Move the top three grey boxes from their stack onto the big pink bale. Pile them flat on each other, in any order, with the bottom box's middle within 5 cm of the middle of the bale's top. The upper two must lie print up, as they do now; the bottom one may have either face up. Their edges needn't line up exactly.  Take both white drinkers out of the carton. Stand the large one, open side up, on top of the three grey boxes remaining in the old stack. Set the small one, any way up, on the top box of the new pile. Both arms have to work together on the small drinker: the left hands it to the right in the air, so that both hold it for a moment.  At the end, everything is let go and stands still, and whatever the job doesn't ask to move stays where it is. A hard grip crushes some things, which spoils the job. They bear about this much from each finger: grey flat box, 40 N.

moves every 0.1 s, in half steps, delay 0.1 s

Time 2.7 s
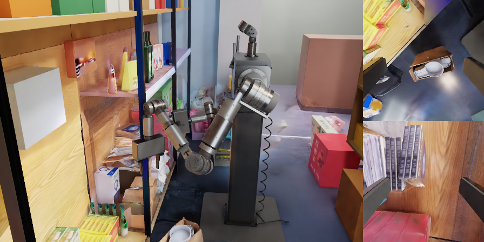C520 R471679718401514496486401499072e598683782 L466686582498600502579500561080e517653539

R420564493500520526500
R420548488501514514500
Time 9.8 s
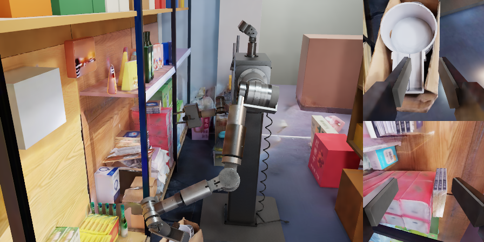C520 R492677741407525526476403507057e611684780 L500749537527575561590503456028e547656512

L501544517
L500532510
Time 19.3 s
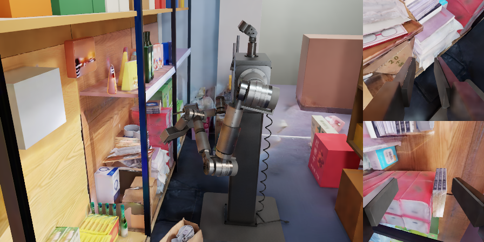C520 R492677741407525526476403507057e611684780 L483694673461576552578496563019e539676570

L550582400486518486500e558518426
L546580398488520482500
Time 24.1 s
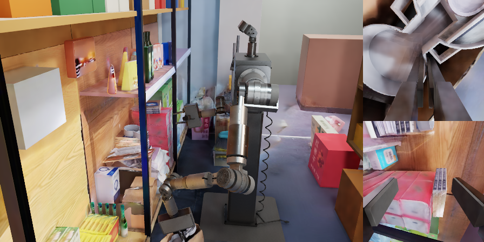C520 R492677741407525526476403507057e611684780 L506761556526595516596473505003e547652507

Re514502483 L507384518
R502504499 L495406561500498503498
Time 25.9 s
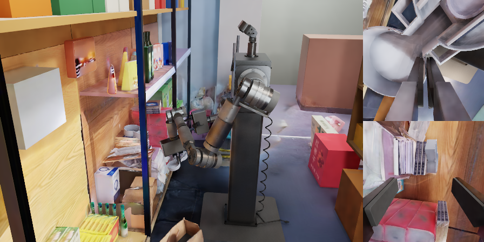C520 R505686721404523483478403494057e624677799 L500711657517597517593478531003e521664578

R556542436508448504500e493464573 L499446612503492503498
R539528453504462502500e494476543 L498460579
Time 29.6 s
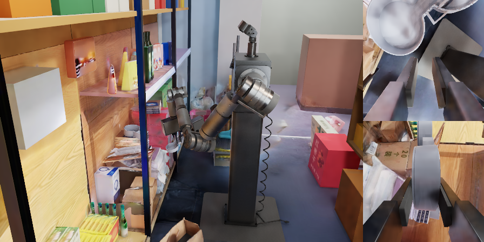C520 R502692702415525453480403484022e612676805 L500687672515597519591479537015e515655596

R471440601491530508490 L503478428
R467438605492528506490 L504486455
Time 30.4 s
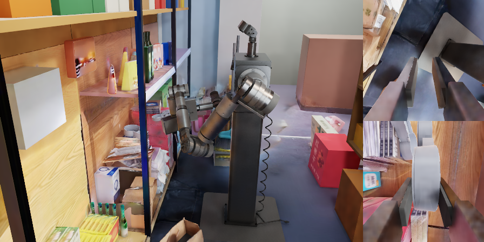C520 R485666746402512486488401499022e620673808 L501682659514597519591479537015e513655586

R450456616501522507490
R452466622501524507490
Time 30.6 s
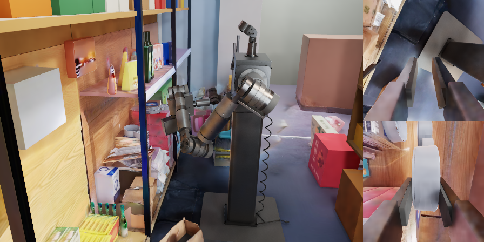C520 R479660757401509494491400500022e617672810 L501682658515597519591479537015e513655585

R456486626499526506490e499502493
R459498627499526506490e501506486
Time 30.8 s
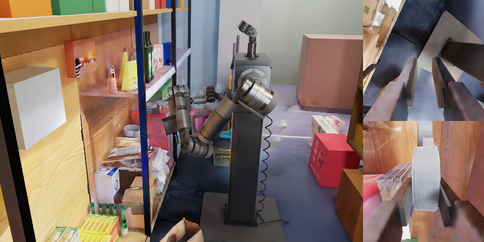C520 R474656771400506504494400500022e616672811 L501682658515597519591479537015e513655585

R466514616500524503490
R470520605500520503490
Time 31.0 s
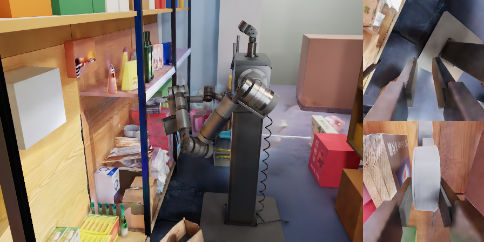C520 R470657785401504513496400500022e616672810 L501682658514597519591479537015e513655585

R483532561500512503490
R496542517
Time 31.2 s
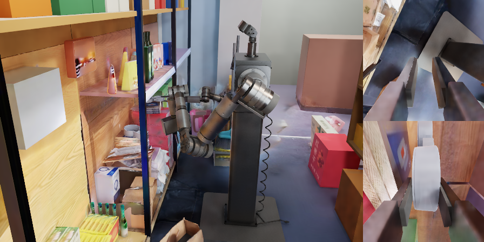C520 R467659795402502520498400500022e616673809 L501682658514597519591479537015e512655585

R500534500
R500520500
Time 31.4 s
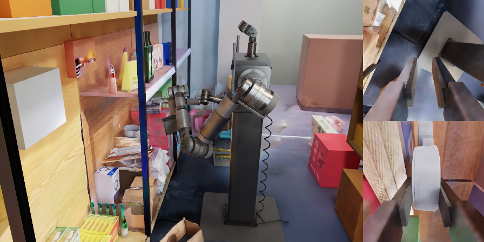C520 R467663795402502520498400500022e617674806 L501682658514597519591479537015e512655585

R500508500
hold
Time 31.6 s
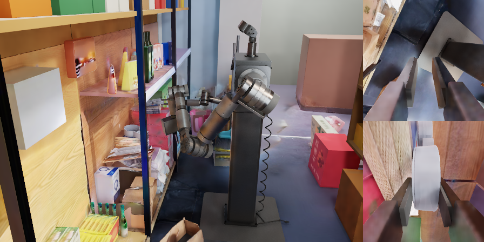C520 R467664795402502520498400500021e617674805 L501682658514597519591479537015e512655585

hold
hold
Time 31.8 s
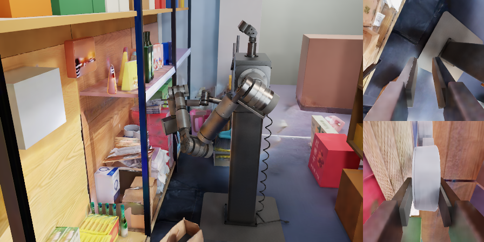C520 R467664795402502520498400500021e618675805 L501682658514597519591479537015e512655585

R500500500500500500522 L500500500500500500535
R500500500500500500522 L500500500500500500535
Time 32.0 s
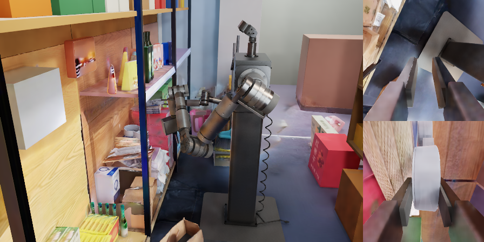C520 R467665795402502520498400500028e618675805 L501682658514597519591479537025e512655585

R520500496500500500508 L500500500500500500515
R538498492
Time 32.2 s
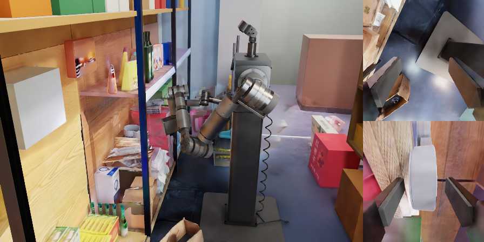C520 R468665795402503521497400500043e618674805 L501682658514597519591479537050e512655585

R564496486498500494500
R583494481497500490500
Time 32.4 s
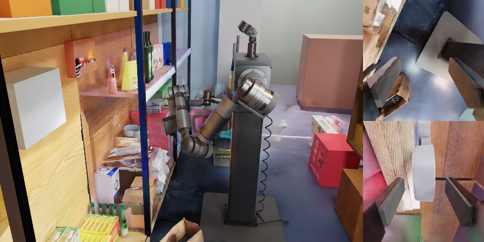C520 R472664794402503521497400501043e623674805 L501682658514597519591479537050e512655585

R568492485500498490500
R548494492500498490500
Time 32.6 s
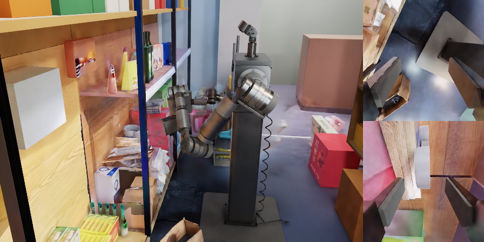C520 R481663792402507521493400503043e629671807 L501682658514597519591479537050e512655585

R523494497
R504496499e505502493
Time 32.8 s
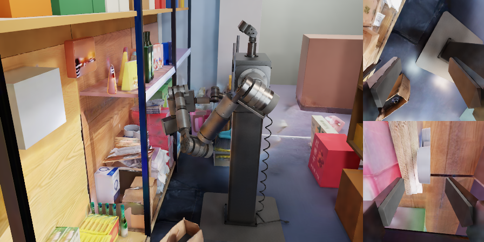C520 R485663791403510520490401503043e631669809 L501682658514597519591479537050e512655585

Re502504490
hold
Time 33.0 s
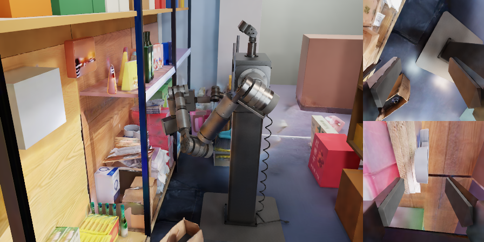C520 R485662791403510520490401502043e632669809 L501682658514597519591479537050e512655585

hold
hold
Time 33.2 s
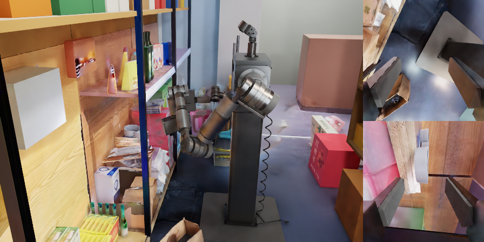C520 R485662791403510520490401503043e632669809 L501682658514597519591479537050e512655585

hold
hold
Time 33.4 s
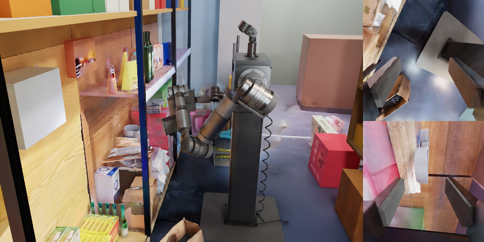C520 R485662791403510520490401503043e632669809 L501682658514597519591479537050e512655585

hold
hold
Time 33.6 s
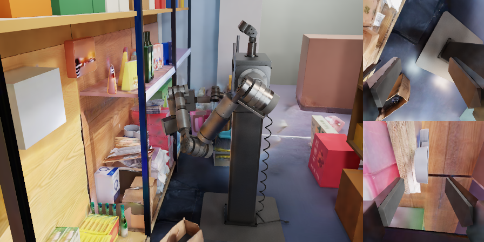C520 R485662791403510520490401503043e632669809 L501682658514597519591479537050e512655585

hold
hold
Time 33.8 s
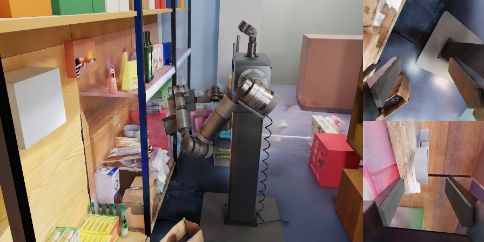C520 R485662791403510520490401503043e632669809 L501682658514597519591479537050e512655585

hold
hold
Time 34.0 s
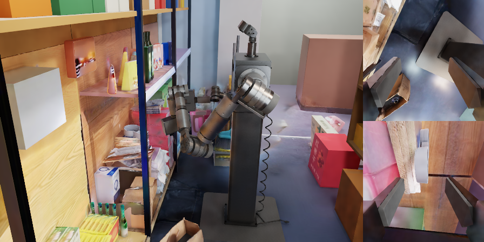C520 R485662791403510520490401503043e632669809 L501682658514597519591479537050e512655585

hold
hold
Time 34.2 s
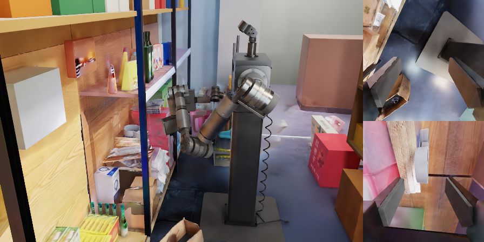C520 R485662791403510520490401503043e632669809 L501682658514597519591479537050e512655585

done
